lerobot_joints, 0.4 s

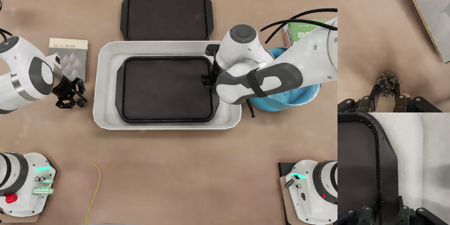R joints 47 20 -4 -137 5 157 39, 365 -180 28, 0 0 -100, 4 -100 0, 35. L joints -40 6 12 -163 -51 161 -39, 286 374 24, -12 -21 -97, 88 -48 -1, 29. Camera 1 3 860, 28 1 -96, 2 -100 0
{"right_j1.pos": 47.4, "right_j2.pos": 20.0, "right_j3.pos": -4.0, "right_j4.pos": -136.6, "right_j5.pos": 5.0, "right_j6.pos": 157.1, "right_j7.pos": 38.5, "right_grip.pos": 39, "left_j1.pos": -39.9, "left_j2.pos": 6.1, "left_j3.pos": 11.5, "left_j4.pos": -162.7, "left_j5.pos": -51.1, "left_j6.pos": 160.7, "left_j7.pos": -39.0, "left_grip.pos": 33}

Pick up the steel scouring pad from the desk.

{"right_j1.pos": 47.4, "right_j2.pos": 20.0, "right_j3.pos": -4.0, "right_j4.pos": -136.6, "right_j5.pos": 5.0, "right_j6.pos": 157.1, "right_j7.pos": 38.5, "right_grip.pos": 0, "left_j1.pos": -39.3, "left_j2.pos": -5.3, "left_j3.pos": 14.6, "left_j4.pos": -165.9, "left_j5.pos": -31.2, "left_j6.pos": 155.6, "left_j7.pos": -56.0, "left_grip.pos": 0}
